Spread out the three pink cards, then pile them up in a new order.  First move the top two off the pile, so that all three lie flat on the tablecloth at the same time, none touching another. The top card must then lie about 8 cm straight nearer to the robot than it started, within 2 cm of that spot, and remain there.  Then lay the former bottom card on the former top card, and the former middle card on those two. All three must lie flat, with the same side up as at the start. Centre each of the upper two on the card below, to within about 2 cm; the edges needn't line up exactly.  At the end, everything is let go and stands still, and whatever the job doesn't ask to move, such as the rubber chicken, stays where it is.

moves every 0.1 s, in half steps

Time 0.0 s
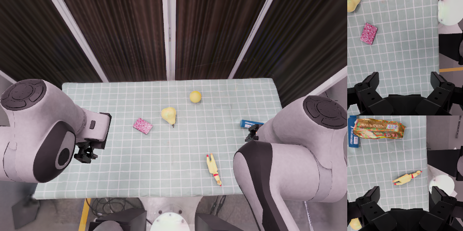C567 R560651280500600498494498400085e553564163 L436649289499600501492501400085e429565170

L506510513500502500460
L511520523500506500460
L523540542500510500460
L533558558497514499460
L539570566496516500460
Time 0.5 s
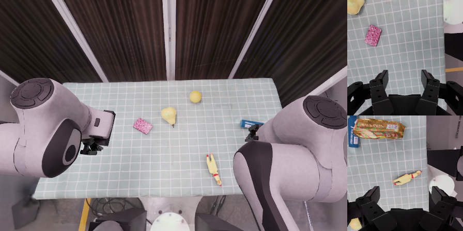C567 R560651280500600498494498400085e553564163 L438653294500600504488504401051e429563175

L541578569494518501465
L542578573494518501474
L540576574494518501482
L540578572495518498491
L538580573495518498500
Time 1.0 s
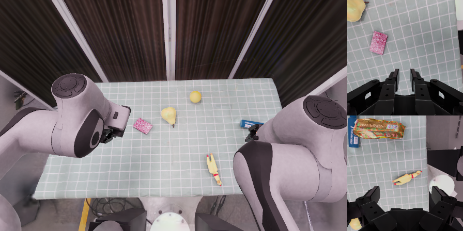C567 R560651280500600498494498400085e553564163 L444665305499600503478503402020e430557194

L536580569495518498500
L537584567495518498500
L539588566496518500500
L538588564496516500500
L536592560496518500500
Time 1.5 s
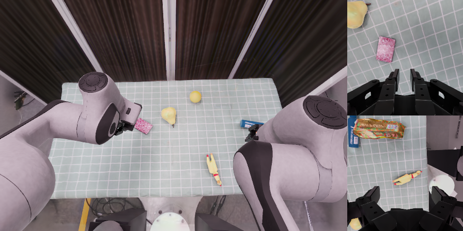C567 R560651280500600498494498400085e553564163 L449679315500600502469502405020e433557213

L533594559496518500500
L530596557497518499500
L526598554497518499500
L525602550497518499500
L525600546497518499500
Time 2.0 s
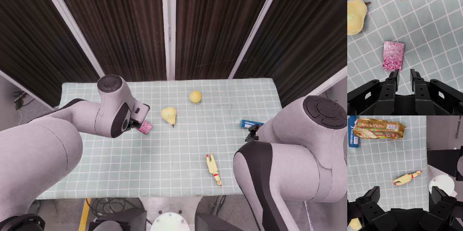C567 R560651280500600498494498400085e553564163 L453694323500600501460501408020e436560231

L519576535497514499500
L517570530498512501500
L515562526498512501500
L514558524498512501500
L512554521498512501500
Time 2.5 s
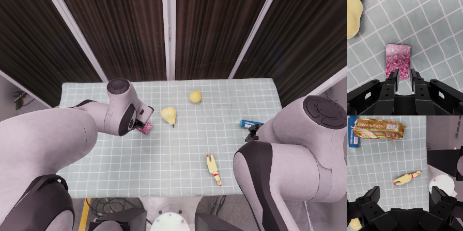C567 R560651280500600498494498400085e553564163 L456705327500600500455501411020e438565242

L510550520498510501500
L509544518500508500500
L507534514500508500500
L506530513500508500500
L505528511500506500500
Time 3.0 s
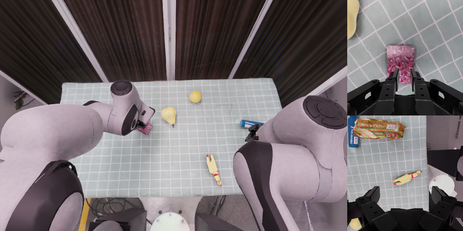C567 R560651280500600498494498400085e553564163 L456711329501600500452500412020e439568247

L505530511500506500500
L505532511500506500500
L506528508500506500500
L506524508501506502500
L505518506
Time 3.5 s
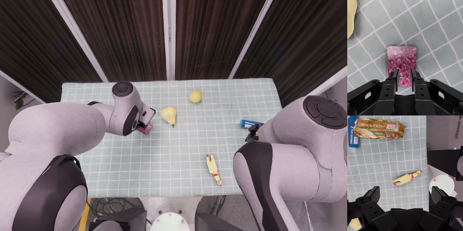C567 R560651280500600498494498400085e553564163 L457713329501600500451501413020e439569249

L504514507
L503512505
L503512505
L504512505
L504510503
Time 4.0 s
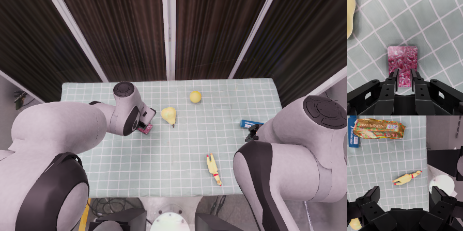C567 R560651280500600498494498400085e553564163 L457714330500600501450501414020e439570250

L503506501
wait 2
L500496500
L500496500
L499496498
L499496498
L499496498
L499496498
L499496498
L499498498
L499498498
L499498498
L499498498
L499498498
L499498498
L499498498
L499498498
L502506499
L504516500
L504516500497498499500
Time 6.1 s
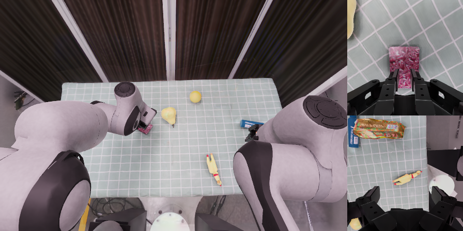C567 R560651280500600498494498400085e553564163 L457715330500600501450501414020e439570251

L504522500
L504526500
L503528501
L504530503
L504530505
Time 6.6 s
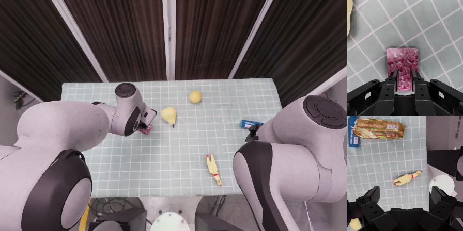C567 R560651280500600498494498400085e553564163 L457717329500600499450499413020e440571252

L504530507
L504528509
L504528509
L505524511
L503520512
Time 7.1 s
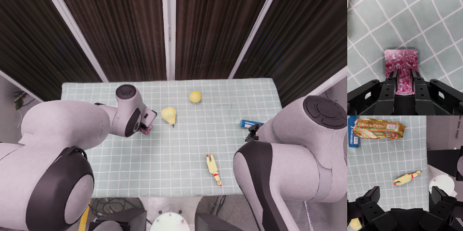C567 R560651280500600498494498400085e553564163 L457719329500600499450499413020e440572253

L503518512
L503516512
L503516512
L504516509
L504512507
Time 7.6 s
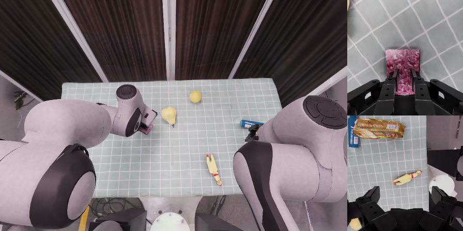C567 R560651280500600498494498400085e553564163 L458720330500600500450500413020e440573254

L502510504
L502508499
L501508497
L500508496
L500508496
L499504485
L498502474
L498502445
L497502417
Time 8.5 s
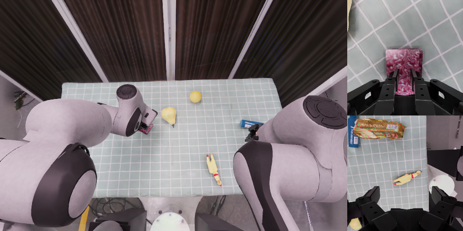C567 R560651280500600498494498400085e553564163 L458720330501600501450501413020e440573254

L495502389
L491502368496498502500
L490502362
L488502361
L489502383
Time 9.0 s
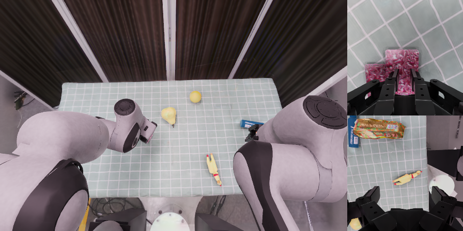C567 R560651280500600498494498400085e553564163 L458720316501600502451502413020e440568248

L488500403
L490500429
L491496449
L493490463
L492488466
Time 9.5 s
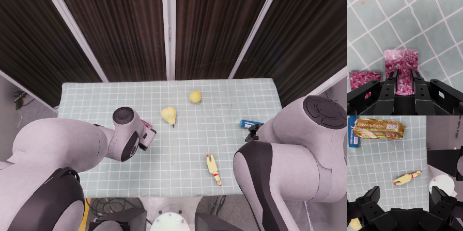C567 R560651280500600498494498400085e553564163 L458721309501600501451501413020e440567245

L493482468
L493474468
L494464483
L496452500
L497456530
L498460559
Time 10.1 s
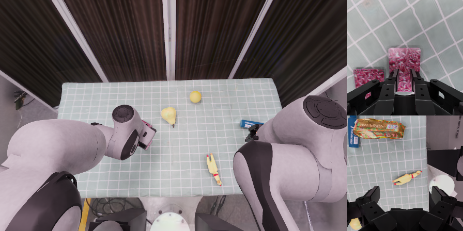C567 R560651280500600498494498400085e553564163 L458718311501600501451501413020e439566244

L498470568
L496482573
L493496568
L492504562494504501500
L489506550494504501500
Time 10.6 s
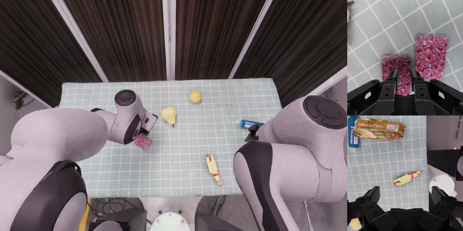C567 R560651280500600498494498400085e553564163 L459715325501600502452502412020e440568248

L489510541494506501500
L488510530496506502500
L489508523496506502500
L490502512496506502500
L487502506496506502500
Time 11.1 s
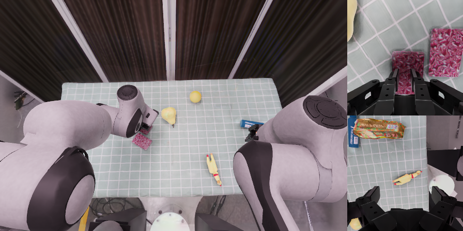C567 R560651280500600498494498400085e553564163 L460719330501600502452502412020e440572254

L487504502496506502500
L487502500496506502500
L487502500496506502500
L487502500498506501500
L487502500498506501500
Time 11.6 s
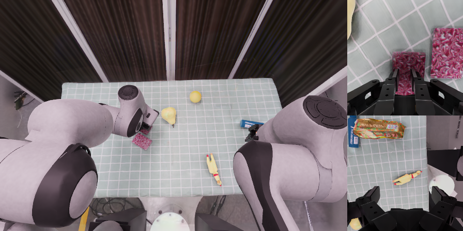C567 R560651280500600498494498400085e553564163 L460720331501600501452501412020e440573255

L486504498
L486502498
L486502498
L486502498
L486502498
L486502498
L488502497
L489502496
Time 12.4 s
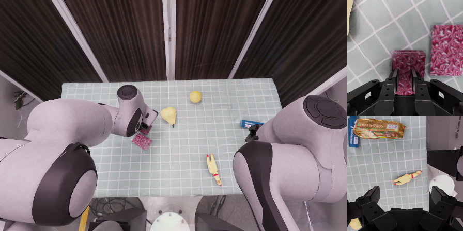C567 R560651280500600498494498400085e553564163 L459721331501600501450501413020e440573255

L494502496
L496502495
L496502495
L497502495
L500500504
L503498512
L512498534
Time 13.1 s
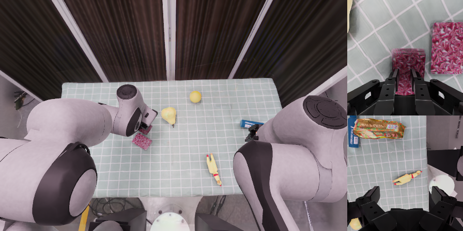C567 R560651280500600498494498400085e553564163 L458720332501600501450501413020e440574256

L522500554
L529500568
L535500576
L539500579
L543500579
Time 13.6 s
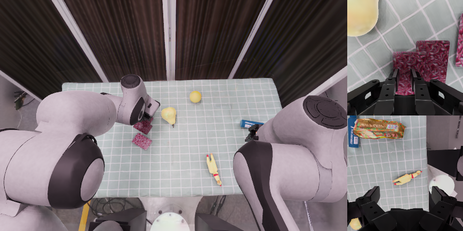C567 R560651280500600498494498400085e553564163 L461720343501600501450501413020e441578261

L545500578
L544500576
L539500561
L534500546
L527500527
